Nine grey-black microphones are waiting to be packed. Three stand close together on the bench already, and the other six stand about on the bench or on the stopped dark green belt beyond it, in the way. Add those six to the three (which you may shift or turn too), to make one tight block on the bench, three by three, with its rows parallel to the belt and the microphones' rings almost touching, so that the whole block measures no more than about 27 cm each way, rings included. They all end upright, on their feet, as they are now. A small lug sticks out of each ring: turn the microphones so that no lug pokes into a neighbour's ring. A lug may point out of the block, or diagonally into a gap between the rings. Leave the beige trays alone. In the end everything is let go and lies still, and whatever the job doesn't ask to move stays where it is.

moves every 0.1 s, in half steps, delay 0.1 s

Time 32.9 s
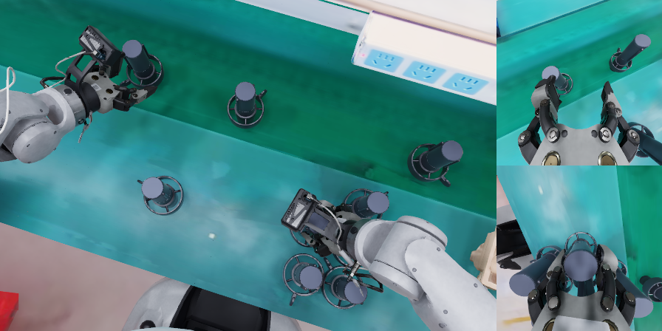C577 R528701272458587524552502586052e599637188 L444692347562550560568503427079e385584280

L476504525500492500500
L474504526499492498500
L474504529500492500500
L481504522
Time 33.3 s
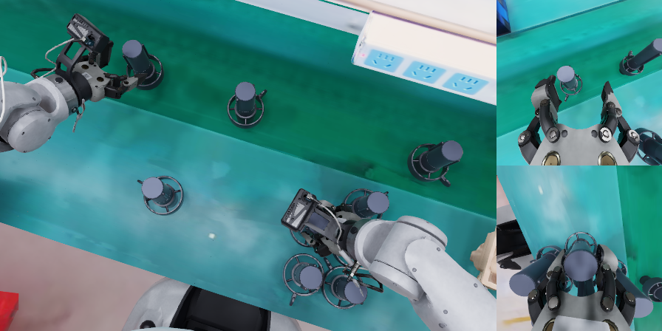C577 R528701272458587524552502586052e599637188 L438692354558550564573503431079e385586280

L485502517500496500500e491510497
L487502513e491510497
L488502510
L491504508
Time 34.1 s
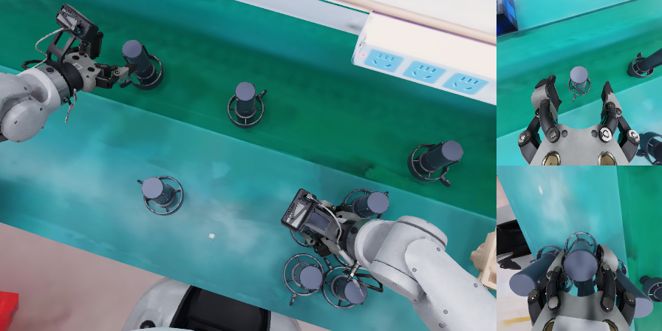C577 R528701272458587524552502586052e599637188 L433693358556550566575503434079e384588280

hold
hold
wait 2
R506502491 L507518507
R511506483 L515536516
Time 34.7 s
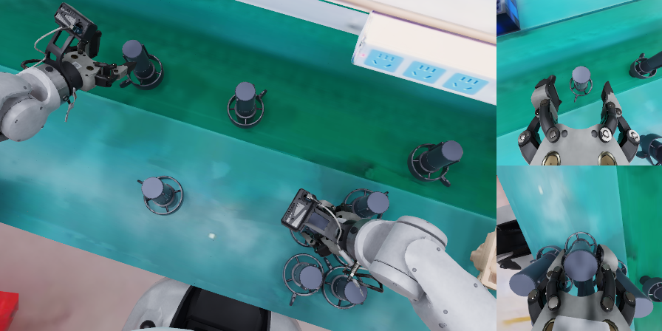C577 R528701272457587524552502586052e600637187 L433694360556550566575503434079e386590281

R517510479 L525554520
R517512482 L527562523
R511508488 L519544514
R508510490 L512534511
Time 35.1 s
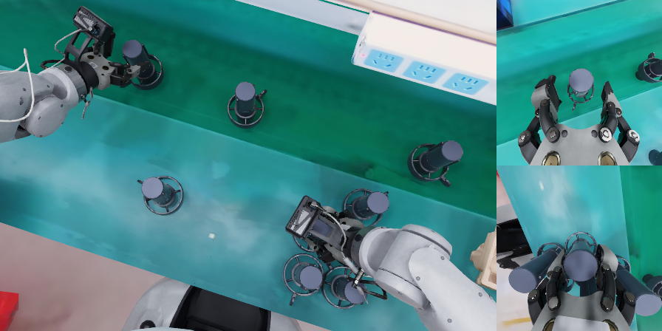C577 R530702269457587525552502585052e601636184 L437703363556550566575503434079e391597285

R506512491 L514536517
R506512494 L512530511e540526514
R505510497 L508518505e535512513
R506506498500500500518 L501510502501502502460
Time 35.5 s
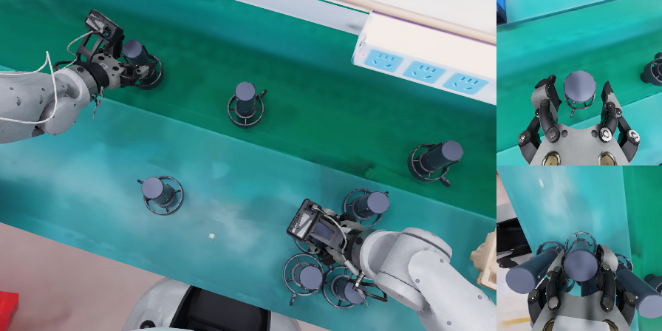C577 R530703268457587524552501586052e601635184 L440709366556549566576502434079e397603287

R503504498500498500518 L498504501500502500460
R505504497499500498515 L497502499500500500460
R507506496 L499502498501500502477
R507506496 L499502498501500502477
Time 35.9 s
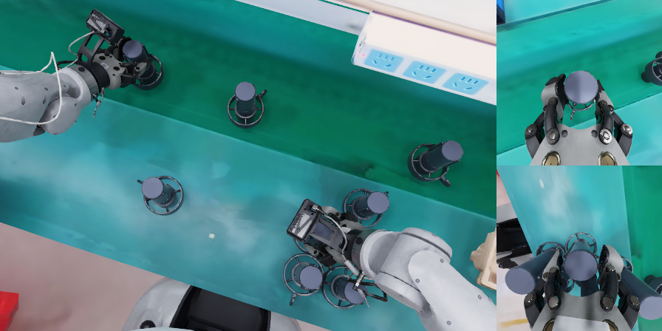C577 R530703268457587525552501586069e601635183 L440709366557549566575502434049e399603288

R505504497 L497502499498500501477
R503504498
R503498498 L503492493
R505494497 L507480488
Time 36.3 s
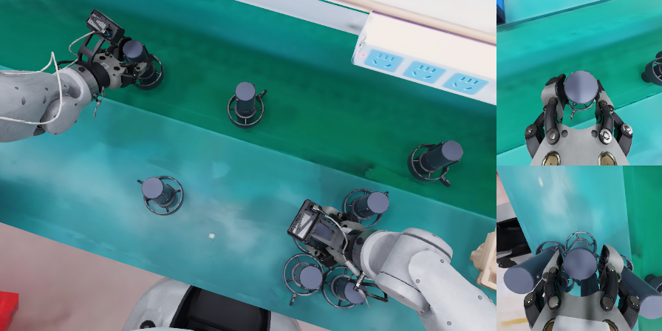C577 R530704268457587524552501586069e601635183 L440709366556550566575503434049e399602288

R508484495 L524470475502504499490
R513474494 L539460468503506498490
R520464494 L548462459501510497490
R524458494 L551462457501512497490e510460501
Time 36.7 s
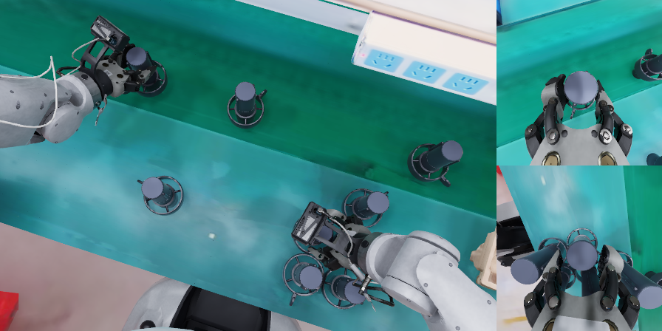C577 R533700266457587524552502586069e602632181 L445705358558551563572503431049e398596287

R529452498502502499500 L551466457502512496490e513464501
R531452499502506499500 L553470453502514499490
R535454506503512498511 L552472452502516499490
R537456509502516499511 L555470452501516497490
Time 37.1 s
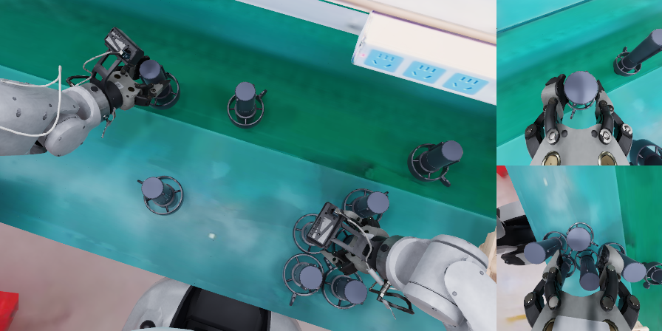C577 R538691265458587526555502583073e605626177 L455700348564551557565503424049e399590287

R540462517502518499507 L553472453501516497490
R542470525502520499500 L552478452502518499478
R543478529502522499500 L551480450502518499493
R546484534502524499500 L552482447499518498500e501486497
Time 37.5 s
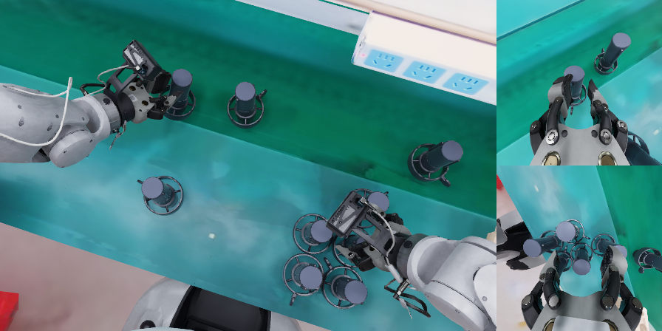C577 R546685269462587532567502575080e606622175 L465696338571550550556503417026e401586287

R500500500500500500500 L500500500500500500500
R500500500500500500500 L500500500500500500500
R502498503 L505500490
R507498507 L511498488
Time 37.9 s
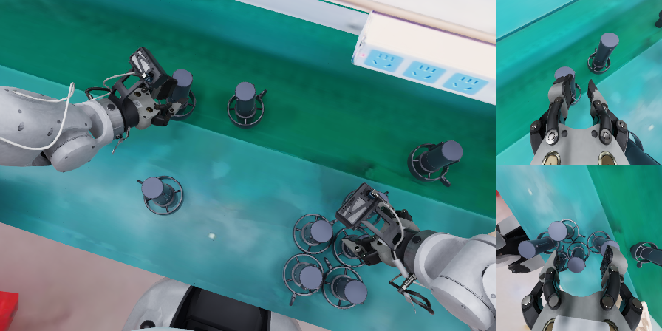C577 R549685271463587533570502572080e606622175 L467696334572551547553503415026e400585287

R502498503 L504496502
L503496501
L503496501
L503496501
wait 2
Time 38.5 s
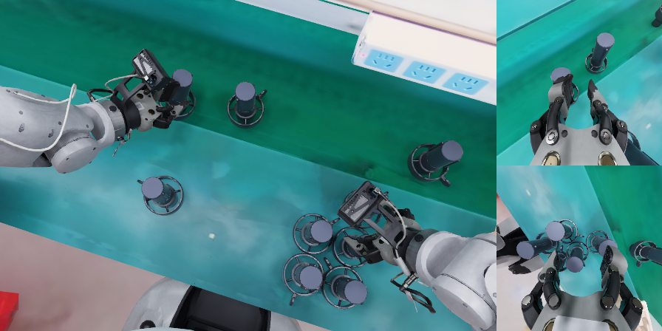C577 R549684271464587533570502572080e606622175 L467696335572550547553503415026e400584287

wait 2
R508498505 L496492498
R515498509 L490486495498502501500
R534498519500510500500 L473480503497504507540
R545496525500516500500 L464478511497508509540
R554496532502524499500 L460480523497510509540
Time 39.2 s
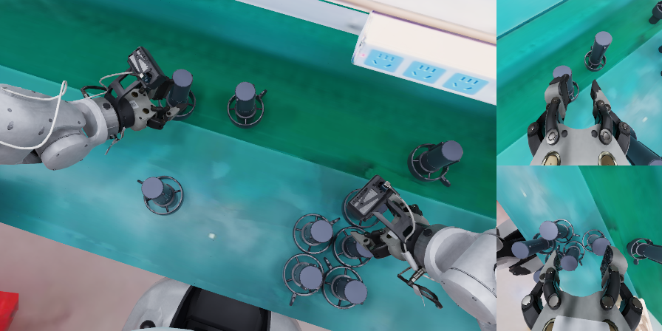C577 R553684274465587535573502569080e606621175 L464693334573554543550503413047e399581286

R561498534502530499500 L459486532496510512523
R560500533500532500500 L468496535495510515511
R560502533500534500500 L479502533495512515500
R554502532500534500500 L489506527497510509500e507506503
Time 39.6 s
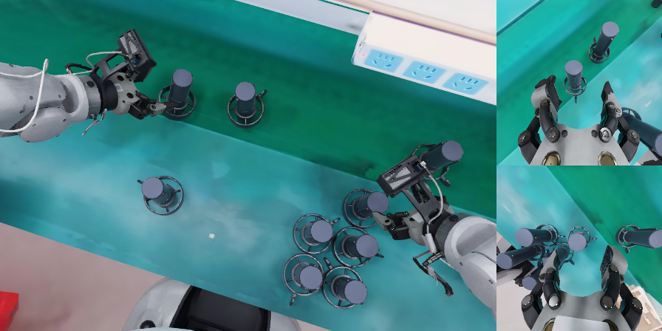C577 R568684281475587543588502548080e606621175 L457692339571563533541502409079e400577285

R550502529500534500500 L494508520499506506500e503510505
R549504530500534500500 L501510509
R547506529500534500500 L503508505499502503500
R547508529500534500500 L501506502
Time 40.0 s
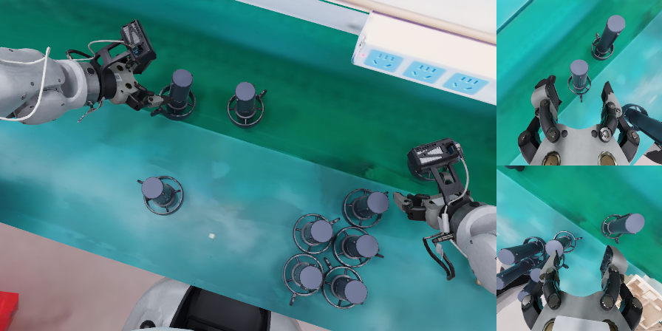C577 R580685287487587548597501523080e605623178 L457693341570565530538502407079e401578285

R549508530500534500500
R551510531500532500500
R550512529500530500500e489530524
R529508519500520500500e491524515
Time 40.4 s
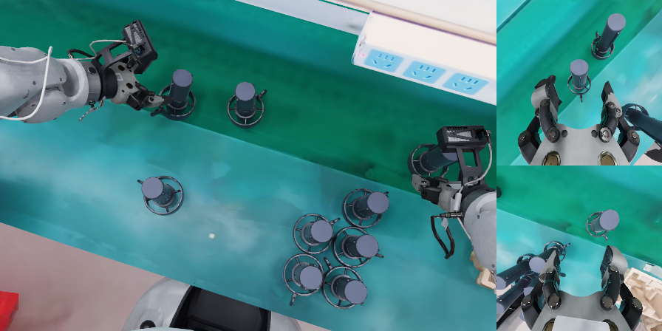C577 R591686292498587549600501502080e605626181 L457693341569565530538503407079e401578285

R520512516501514502500
R524514515500514500500
R529512515500514500500
R520506513500510500500
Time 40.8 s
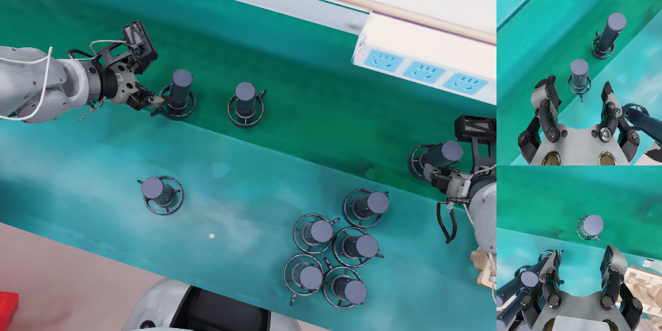C577 R598688296505587549599501489080e603630184 L457694341569566530538503407079e401578286

R518504512500508500500
R514504510500506500500
R510506508
R509504506500504500500
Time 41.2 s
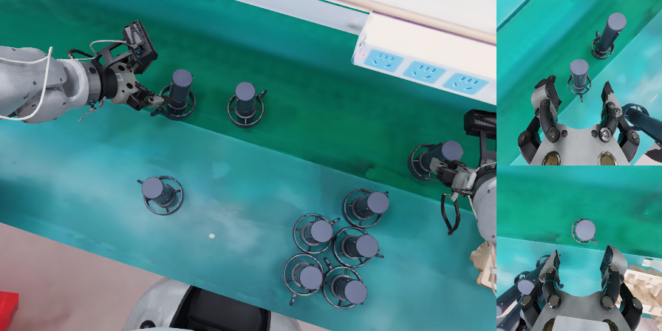C577 R601689298507587549599501484080e603631186 L457694341569565530538503407079e401578286

R509504506
R509504506500504500500
R509504506
R503502505
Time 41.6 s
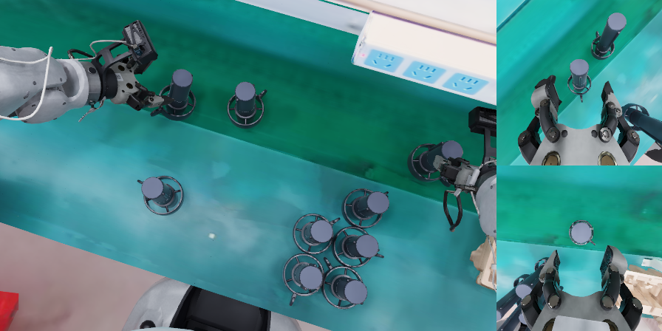C577 R603690299508587549598501481080e602631187 L457694341569565530538503407079e401578286

hold
hold
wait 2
L509516506499500506500
L518534510497500509500
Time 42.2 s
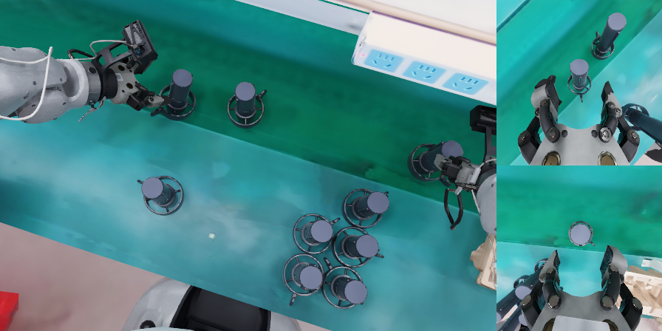C577 R604690299509587549598501481080e602632187 L457695342568567530538503408079e403579286

L528550513496500512500
L529560515496500512500
L529556512497502507500
L527550511
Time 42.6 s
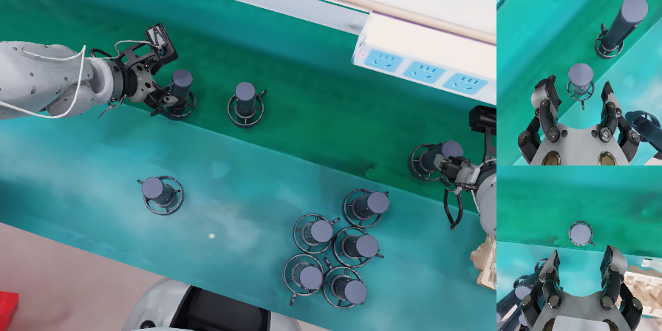C577 R604690299509587549598501481080e602632187 L463705345564572528537503407079e410586289

L517536508
L511524502
L504512502498500501460
L500506500498500501460
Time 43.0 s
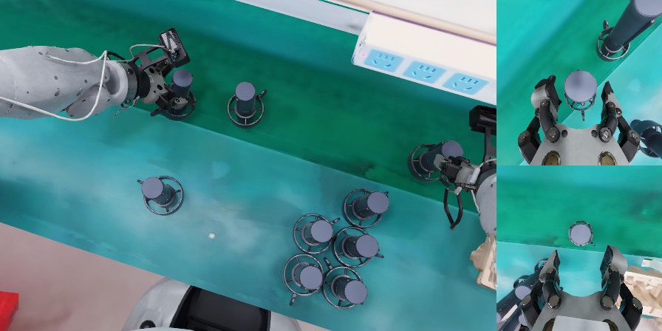C577 R604690299509587549598501481080e602632187 L465710346564572528537503407067e413591291

L500500500501500502460
L500500500501500502477
L499500498500500500477
L499500498500500500477
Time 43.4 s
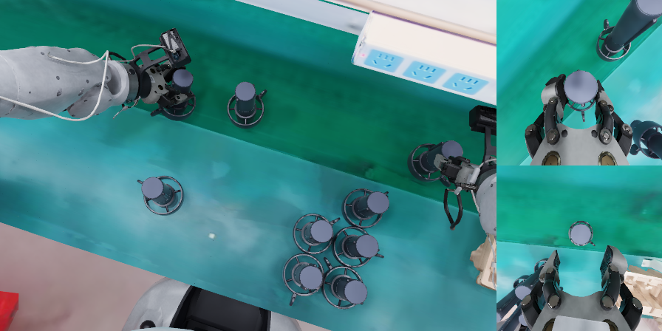C577 R604690299509587549598501481080e602632187 L465710346563572528537503407049e414591291

L501486497
L501474497
L508454490502500496490
L513440484505500492490
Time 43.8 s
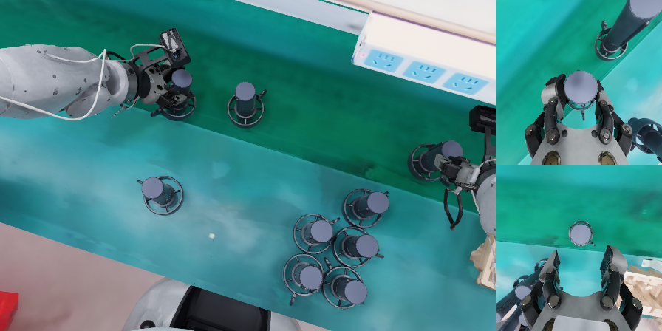C577 R604690299509587549598501481080e602632187 L465708345563572528537503407049e413588290

L523438473504500488490
L528444465507500486490
L533456455506500484490e465478487
L538464452506500484490e465488490
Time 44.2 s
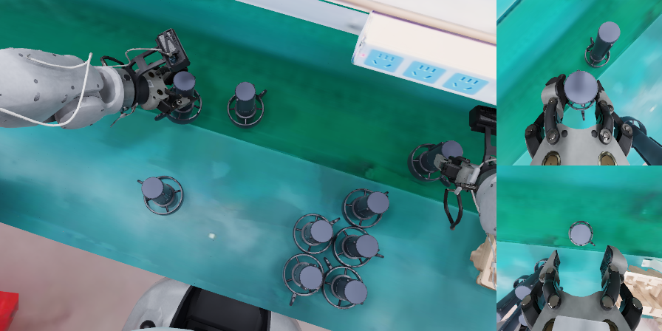C577 R604690299509587549598501481080e602632187 L469698338568566530538503407049e409581288

L544466450507504481490
L547470448507510481490
L544478447506514484490
L546484446505516485490
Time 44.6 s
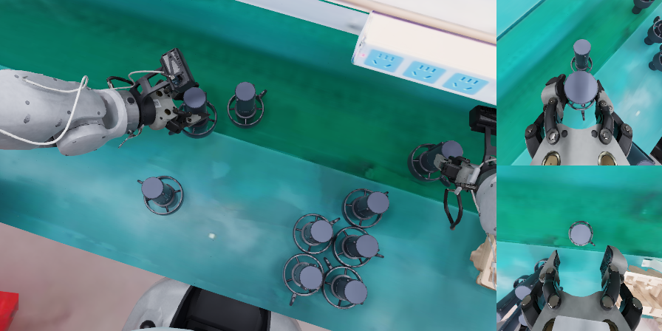C577 R604690299509587549598501481080e602632187 L479692327578555529533503406049e404580287

L545490444503518486490
L546492442502520489490e499514503
L544496443501520494490e504510502
L542498444501520497490
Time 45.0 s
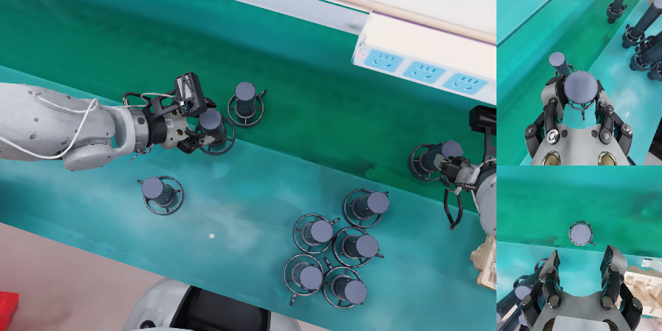C577 R604690299509587549598501481080e602632187 L487691315585550518520503402049e406582288

L544500443500522500490
L544500440499524498490
L542504439501524497490
L541506438501524497490
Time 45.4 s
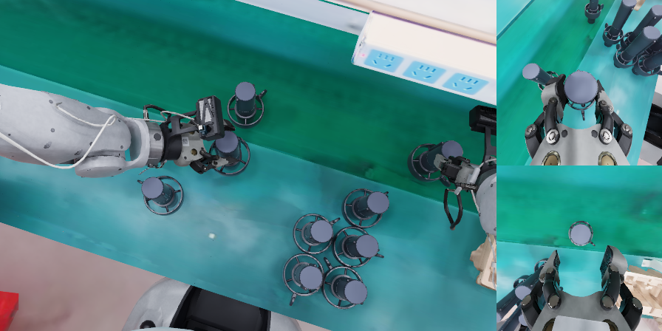C577 R604690299509587549598501481080e602632187 L494692305586550506505503400049e410583289

L539508439499524498490
L539510439499524498490e523516506
L537512443502522499490e523520506
L537514443501520497490
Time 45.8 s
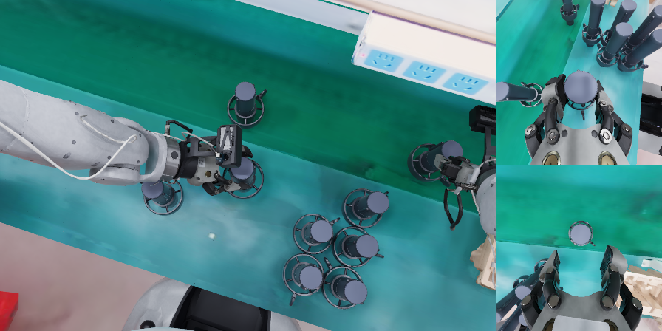C577 R604690299509587549598501481080e602632187 L502695290586550490487503401049e416586290

L536516441501518497490
L533516445501516497490
L522508464499510498490
L519508474499506498490
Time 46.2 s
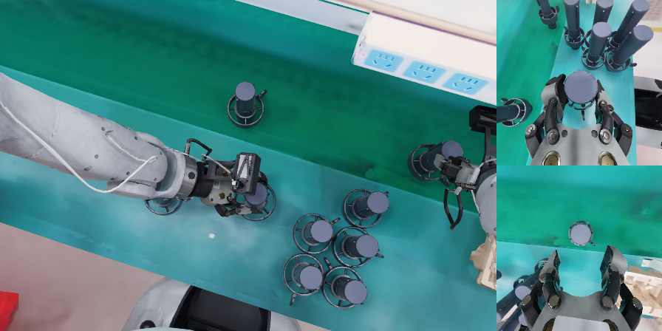C577 R604690299509587549598501481080e602632187 L507698280584550480476502403049e422590291

L520510472502506499490
L521510470502508499490e533508500
L517506475501506497490e532504498
L510504489
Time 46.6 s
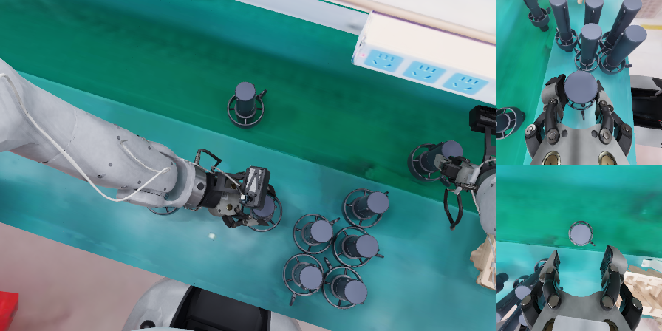C577 R604690299509587549598501481080e602632187 L511700274584550477472503404049e426591291

L507506493
L510506493
L512504490
L513502491e525500498
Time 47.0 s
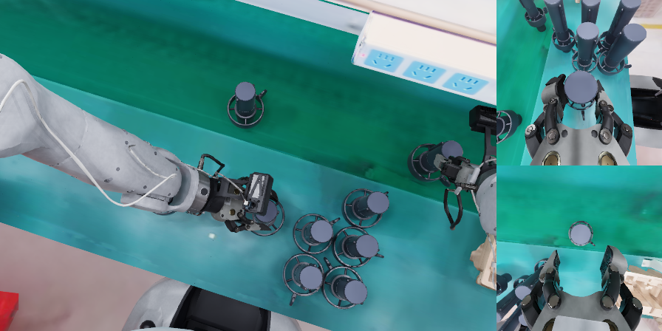C577 R604690299509587549598501481080e602632187 L511702273584550477472503404049e430592291

L513502494e528498496
L508504495
L508502497
L508500497
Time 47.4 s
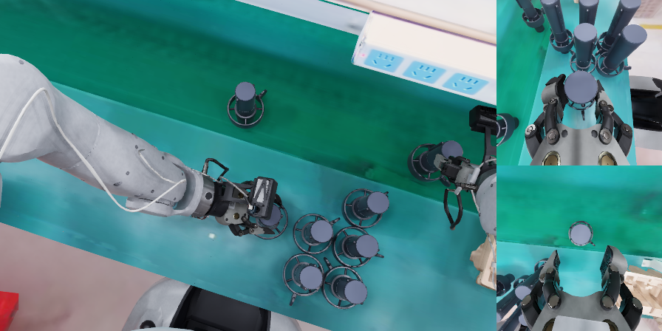C577 R604690299509587549598501481080e602632187 L513703271584550477472503404049e433593291

L506498498
L506496501
L504496499
L504496499
L503498501
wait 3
R501520509 L506502498
R501540516 L514504496499500503490
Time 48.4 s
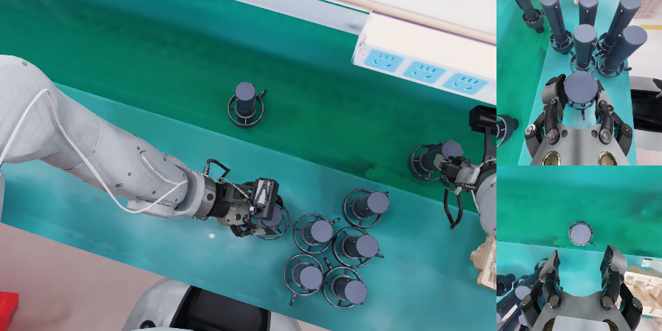C577 R604691300509586550598501481080e601633189 L514703271584549477472503404049e434594290

R500560522 L514508496
R501568528 L512508497
R499548517 L506508498e526498495
R500536514 L504508499499500503490e529496493
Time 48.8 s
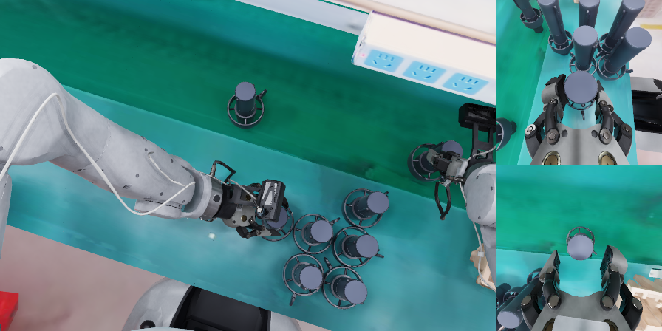C577 R605702305509587549598501481080e599637193 L517705270584550477472502404049e436594290

R503536519 L501512502
R502532513 L499508506
R499518510 L497508502
R502506506500500500460 L496506501498500501521
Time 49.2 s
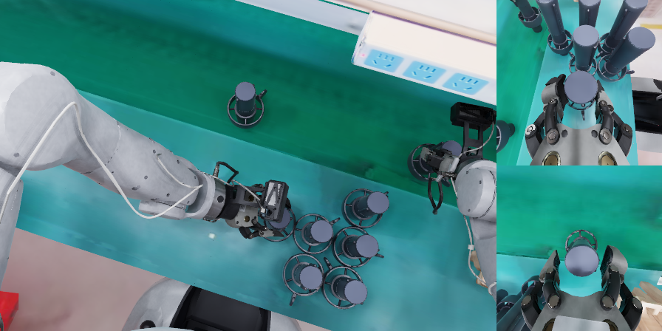C577 R605707307508587549598501481080e597639196 L517706270583551477472502404049e439594289

R499502503500500500460 L496504501500500500521e512498497
R500500500500500500460 L497504502501500502516e512496497
R500500500500500500476 L494506502
R500500500500500500475
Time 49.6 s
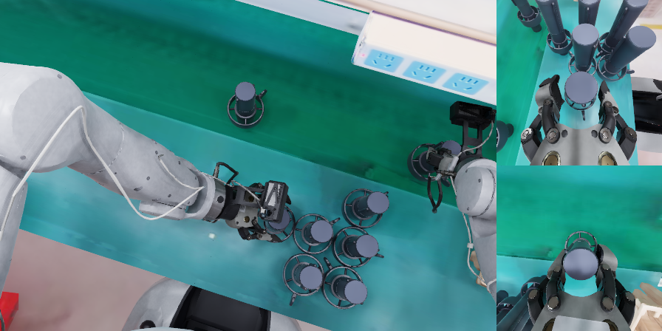C577 R605707308509587549598501481051e596639197 L517706270583551477472502404068e440594289

R500500500500500500475
hold
R496490501 L493494500
R490480499 L487486502502498499500
R471470502500490500490 L474474508502496499500
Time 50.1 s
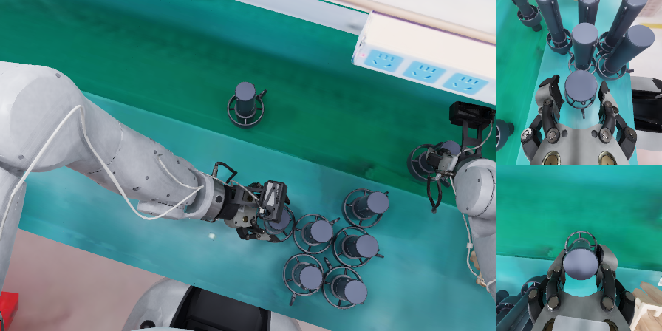C577 R604707307508587548598501481051e597639197 L516705270583551477472503404068e439592289

R458462508502482499490 L462468508
R446464509502476499490 L451468513501496497500
R442468507502472499490 L446472516501494497500
R439474506502468499490e497504499 L443476518499492498512
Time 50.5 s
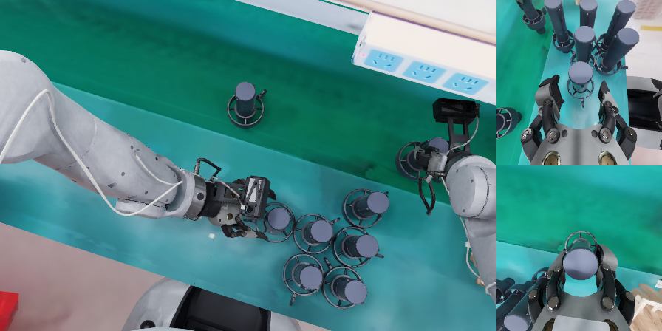C577 R592701308500587549600501498051e597638197 L507699272584549480475503403068e433587290

R439476506502466499490e495506503 L445474522501494497512
R436480508501466502490 L443476523501494497507
R438484507501464502490 L443476523499492498500
R442482507503464501490 L442480521499492498500
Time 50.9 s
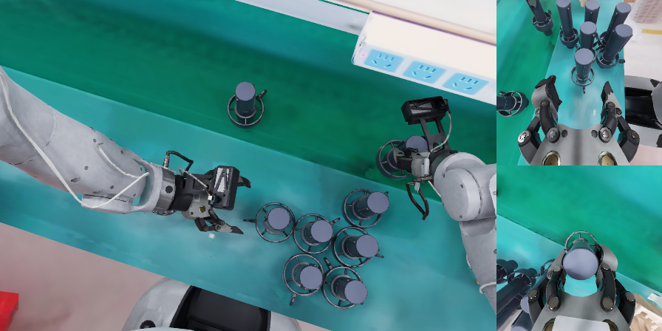C577 R579698309488588547597501524051e597638198 L496693276586547483480503402079e424582289

R442484507503466501490 L442480521501492497500
R442486507503466501490 L440482522501492497500
R444488506503464501490 L440484522501492497500e441486491
R446490504502464499490 L439486520501492497500e439490490
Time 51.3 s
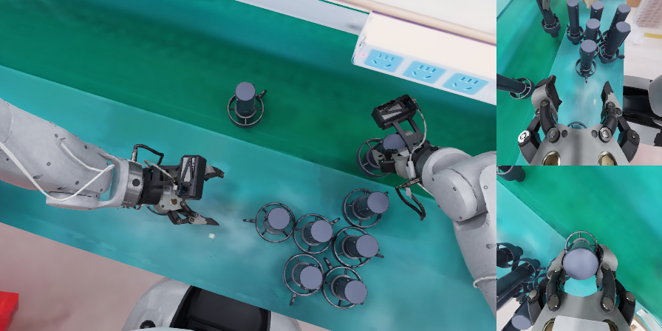C577 R566697309475587542587501549051e596638201 L484689280588545487484503401079e415578288

R447490503502466499490 L441486519499490498500
R443490501501466502490 L439490516499492498500
R444492498501466502490 L438492514501492497500
R442496492500466500490 L436498515501492497500e446502487
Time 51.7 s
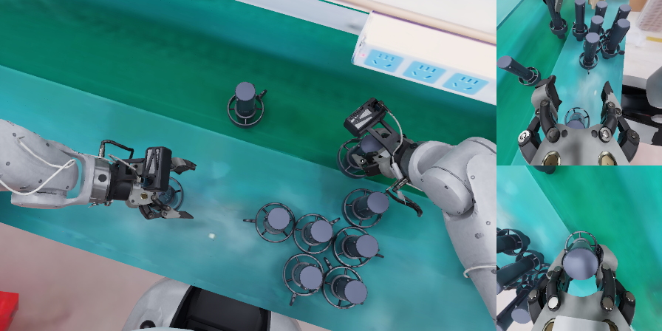C577 R554696308465587534572502569051e594639205 L472687283590543492490503401079e405577286

R441500486502464499490e485512517 L436500515501492497500e445504486
R444504477503464501490e487514506 L434502517501492497500
R448508467501468502490 L437504513501494497500
R469506478501482502490 L461504509
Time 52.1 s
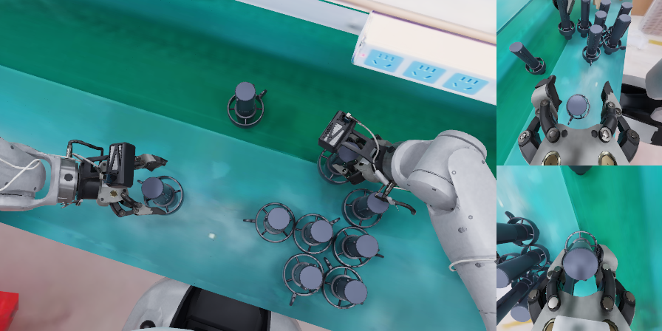C577 R543698303458587525552501585051e592640207 L459687285591541496494503400079e397577284

R476506478501486502490 L467506505
R480508473500486500490 L466506503500498500500
R483508470500486500490 L464508504e472508490
R487506477500488500490 L472508501500496500500e475508490
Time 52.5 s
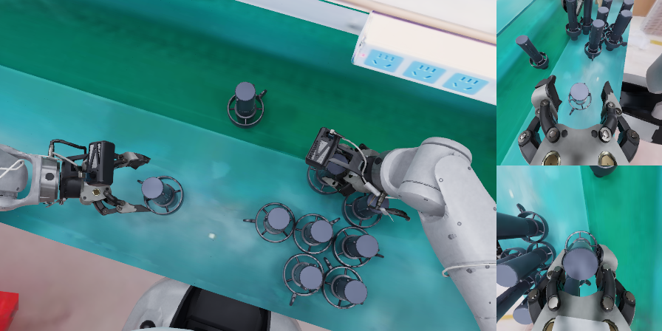C577 R538700298455587520543501590051e592641206 L453688286591541497495503400079e394578283

R494502487 L483504504
R495502489501496502490 L487504502
R494502487 L484506501
R494502487500496500490 L484506501
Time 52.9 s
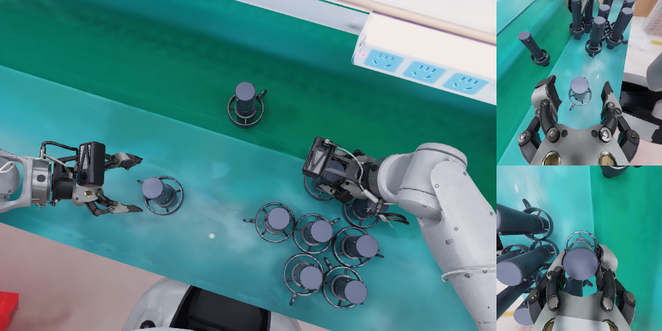C577 R537700295454587519540501592051e593641205 L450688286592540499497504400079e391579282

R495502489e509488499 L486506500
R496502491500496500490e509486499 L486506500
R499498491 L486506500
R497496492501496502490 L486506500
